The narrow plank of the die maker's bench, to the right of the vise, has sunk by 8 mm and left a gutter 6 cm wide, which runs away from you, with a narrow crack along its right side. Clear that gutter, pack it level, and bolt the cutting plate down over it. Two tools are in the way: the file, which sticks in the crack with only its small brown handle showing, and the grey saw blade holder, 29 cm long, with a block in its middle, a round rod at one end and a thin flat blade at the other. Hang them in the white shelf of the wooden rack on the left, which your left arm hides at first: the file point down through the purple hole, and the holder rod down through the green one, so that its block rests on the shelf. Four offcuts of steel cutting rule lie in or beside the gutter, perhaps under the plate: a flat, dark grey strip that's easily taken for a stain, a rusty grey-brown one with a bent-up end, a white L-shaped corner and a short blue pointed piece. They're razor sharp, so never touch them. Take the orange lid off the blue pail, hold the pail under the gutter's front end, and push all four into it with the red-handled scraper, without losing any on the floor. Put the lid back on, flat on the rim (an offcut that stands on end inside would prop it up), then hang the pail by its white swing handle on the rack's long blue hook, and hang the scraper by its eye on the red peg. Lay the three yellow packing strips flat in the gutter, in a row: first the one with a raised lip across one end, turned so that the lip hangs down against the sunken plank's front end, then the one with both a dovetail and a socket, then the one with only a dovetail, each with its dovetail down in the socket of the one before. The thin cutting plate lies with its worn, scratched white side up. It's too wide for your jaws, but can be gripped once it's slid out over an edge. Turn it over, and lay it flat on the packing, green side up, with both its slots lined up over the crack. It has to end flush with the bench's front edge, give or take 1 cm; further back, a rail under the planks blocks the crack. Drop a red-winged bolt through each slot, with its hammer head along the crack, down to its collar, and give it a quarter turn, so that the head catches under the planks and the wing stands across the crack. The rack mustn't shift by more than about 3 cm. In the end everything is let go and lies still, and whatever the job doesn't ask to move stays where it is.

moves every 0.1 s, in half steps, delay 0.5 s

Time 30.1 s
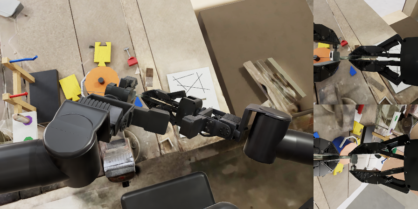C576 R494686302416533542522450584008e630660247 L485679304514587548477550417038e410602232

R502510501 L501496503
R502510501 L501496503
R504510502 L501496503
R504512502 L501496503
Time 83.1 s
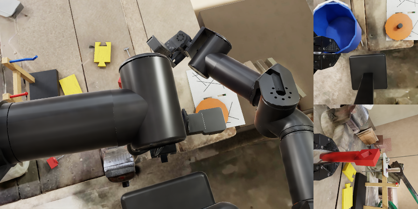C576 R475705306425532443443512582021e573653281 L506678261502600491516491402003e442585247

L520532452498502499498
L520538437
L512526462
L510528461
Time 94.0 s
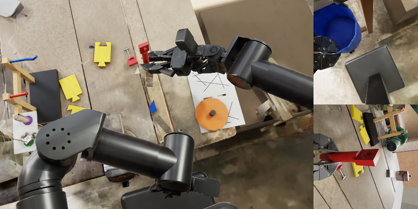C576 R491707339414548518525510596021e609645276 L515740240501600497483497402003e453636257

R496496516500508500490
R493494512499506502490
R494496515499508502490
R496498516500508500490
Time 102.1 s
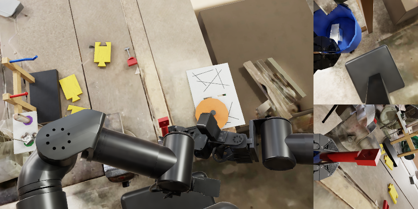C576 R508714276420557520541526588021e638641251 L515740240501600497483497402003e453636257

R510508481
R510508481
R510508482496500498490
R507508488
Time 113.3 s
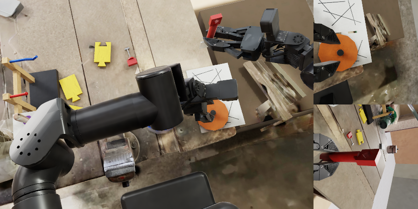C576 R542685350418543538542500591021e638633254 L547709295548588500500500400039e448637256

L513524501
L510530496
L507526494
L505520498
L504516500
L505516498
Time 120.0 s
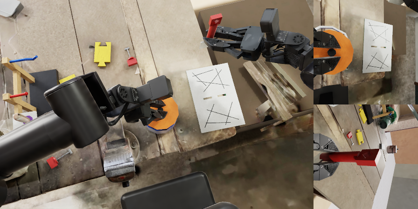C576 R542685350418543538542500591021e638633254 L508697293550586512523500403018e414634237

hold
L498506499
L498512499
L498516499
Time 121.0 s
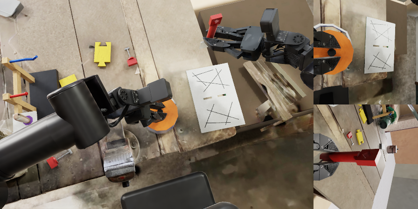C576 R542685350418543538542500591021e638633254 L507701293550586512523500403018e414636237

hold
hold
hold
L498502499500500500523
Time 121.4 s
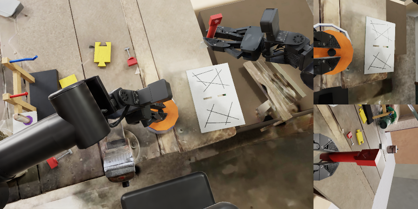C576 R542685350418543538542500591021e638633254 L508702293550586512523500403018e414637236

L498502499500500500523
L499502497500500500519
L499502497500500500508
hold
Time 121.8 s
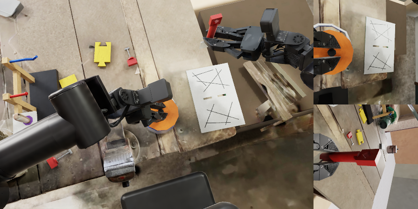C576 R542685350418543538542500591021e638633254 L508702293550586512523500403018e414637236

hold
hold
hold
hold
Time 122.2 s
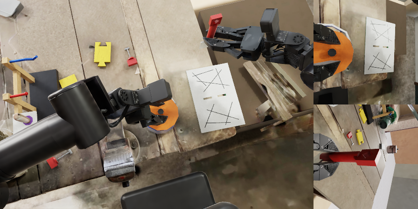C576 R542685350418543538542500591021e638633254 L508702293550586512523500403038e414637236

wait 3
L499470502
L499442502497500501500
L499444513498498499484
L497466516497498497484
L487488516491494496488
L480492522486492496495
L472498531479488493500
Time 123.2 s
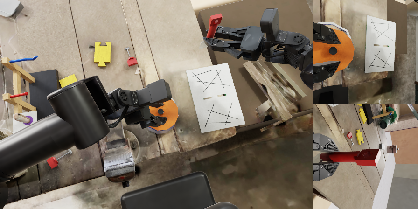C576 R542685350418543538542500591021e638633254 L507700292550586511523499403039e414636236

L465502537473484491500
L459510539471484492500
L461512540471484492500
L463518541471484492500
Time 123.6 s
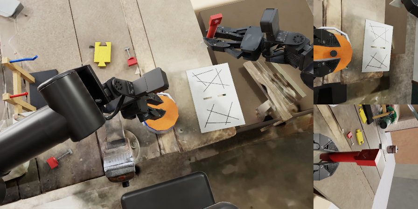C576 R542685350418543538542500591021e638633254 L505694295552585506526491404025e415633238

L467522538471484492500
L481514525483490495500
L486516518486490496500
L487518516483490495500
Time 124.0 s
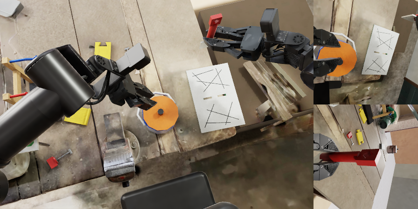C576 R542685350418543538542500591021e638633254 L499695301557582496533472410024e417632240

L484524517481490494500
L493516510488494497500
L498514506492496499500
L498514504491496496500
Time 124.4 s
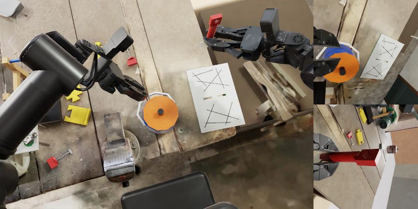C576 R542685350418543538542500591021e638633254 L493699307562577487540455420024e422632245

L496518505490496498500
L497516503492496499500
L501514503492496499500
L499514502491496496500
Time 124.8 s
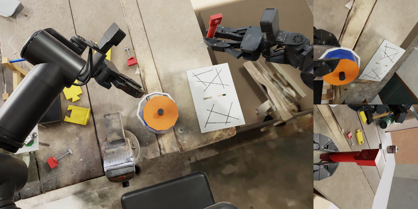C576 R542685350418543538542500591021e638633254 L490702309565574483542447427024e426633247

L501514503493496497500
L499508502
hold
hold
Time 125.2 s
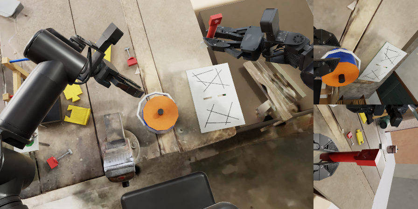C576 R542685350418543538542500591021e638633254 L489706310567572480544441432024e429634249

hold
L516514498
L529528493
L533526490
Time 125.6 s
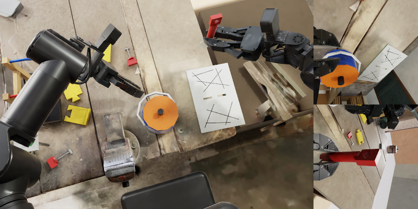C576 R542685350418543538542500591021e638633254 L489707310568570479544438435024e431635250

L525518491
L519512495
L519512495
L514506497500498500495
L507500499500498500495
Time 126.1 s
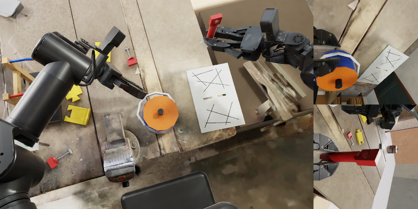C576 R542685350418543538542500591021e638633254 L492711310567571479545439435024e432637250

L503496499501500498495
L500498500499500497495
L502498501499500497495
L501500503500500500495
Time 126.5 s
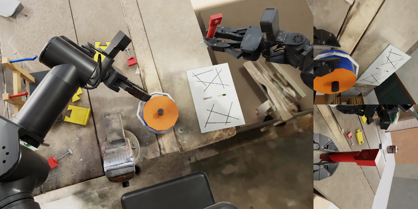C576 R542685350418543538542500591021e638633254 L496715308567571479545438435023e434639250

L502500501500500500495
L500498500500500500495
L500498500500500500495
L500500500500500500495
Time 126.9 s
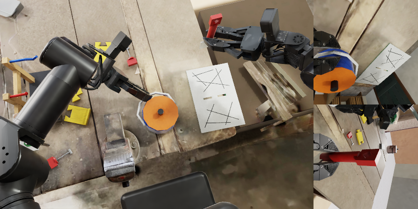C576 R542685350418543538542500591021e638633254 L496714308568570479544438435018e434639250

L500500500500500500495
L500500500500500500495
L500500500500500500495
L500470500500500500509
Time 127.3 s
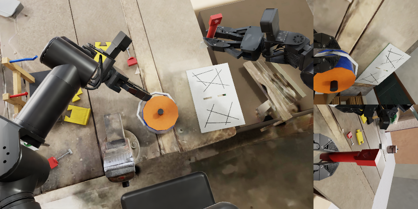C576 R542685350418543538542500591021e638633254 L496714308568570479544438435013e434639250

L500442500
L506424496
L512424492
L518432477504500500500
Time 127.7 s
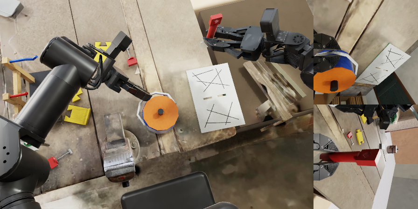C576 R542685350418543538542500591021e638633254 L496714308568570479544438435012e433639250

L524438469
L521456472514500508500
L517472479526500515500
L518478477530502517500
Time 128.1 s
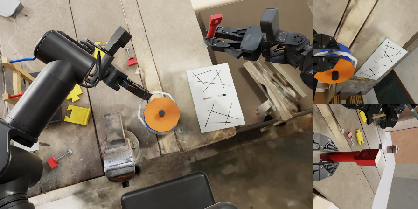C576 R542685350418543538542500591021e638633254 L497705307568570478545437436011e431635249

L516482477528502516500
L518486477527502518500e484502487
L517488479529500519500e485494489
L510490482527500518500
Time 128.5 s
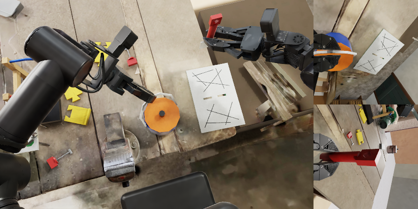C576 R542685350418543538542500591021e638633254 L501695301562577487550448430011e425634246

L509492484522502514500
L509496484517502511500
L507496490508500506500e486468496
L506498492508500506500e484458497
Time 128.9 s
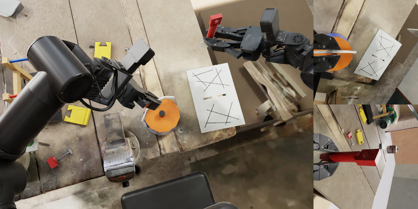C576 R542685350418543538542500591021e638633254 L504693297550587505556472422011e422636243

L496498494514500513500
L504496491517500511500
L507498490513500510500
L504498491507502505500e496478500
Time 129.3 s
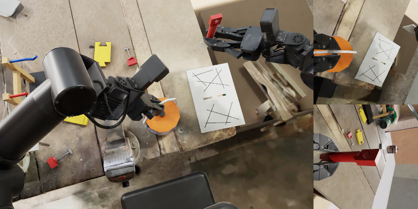C576 R542685350418543538542500591021e638633254 L506692294544589514557485419011e421636243

L503498497e496480500
L497496503
hold
hold
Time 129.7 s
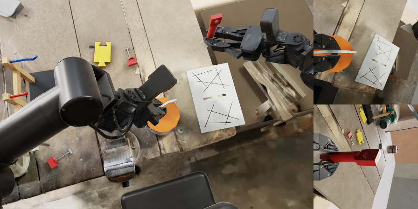C576 R542685350418543538542500591021e638633254 L506691293536590524558498419011e419631242

hold
hold
L500500500500500500490
hold
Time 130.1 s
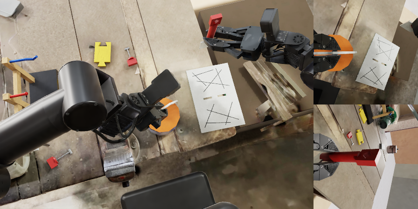C576 R542685350418543538542500591021e638633254 L507691292536590525558500418011e418629242

L500500500500500500495
L500500500500500500495
L500500500500500500495
hold
hold
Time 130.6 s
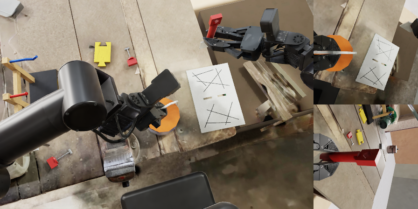C576 R542685350418543538542500591021e638633254 L507691292536590525558500418006e418628242

L497476501
L497452503
L492452518503494499495
L489464526504492500495
L471478538503484499495e490466493
L455484550500478500495e485468489
L446486555501476503495
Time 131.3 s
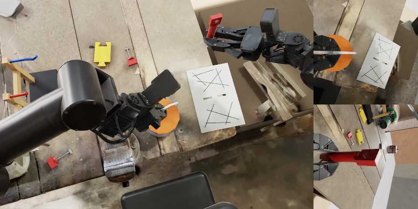C576 R542685350418543538542500591021e638633254 L506688291536591523557498418006e418626242

L450486552502476501495
L448486552501476498495
L442486554503474499495
L463488536502482501495
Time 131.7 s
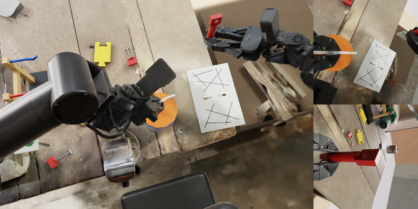C576 R542685350418543538542500591021e638633254 L501684298533590527565499424006e417621242

L462490529500484500495
L450488535500480500495
L437486547502474501495
L458488532503482499495
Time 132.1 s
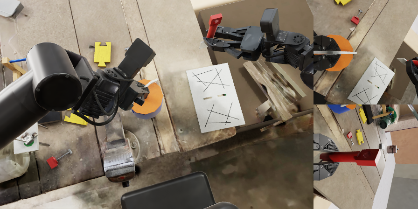C576 R542685350418543538542500591021e638633254 L492682307528590532576499435006e415619240

L459488526501482498495
L446488529500478500495
L432486538502474501495
L456486527503484499495
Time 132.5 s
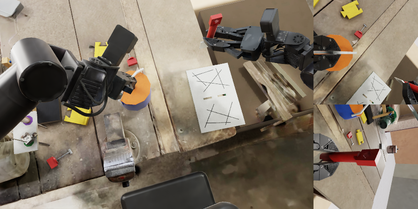C576 R542685350418543538542500591021e638633254 L482681313523591535584500446006e414618239

L454488522501484498495
L442486523500478500495
L427484530502474501495
L455488520503484499495
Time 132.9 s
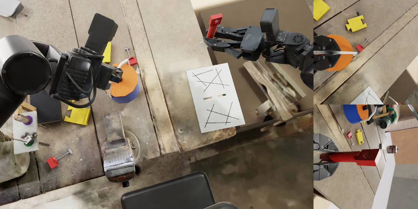C576 R542685350418543538542500591021e638633254 L470680320517591539592500461006e412616237

L453488515502482501495
L439488516500478500495
L424486520500474500495
L451486514503482499495
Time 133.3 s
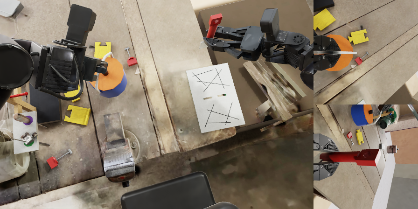C576 R542685350418543538542500591021e638633254 L461679323512591540596500471006e411616236

L452488510503484499495
L440488509500480500495
L424486511502474501495
L451486508503482499495
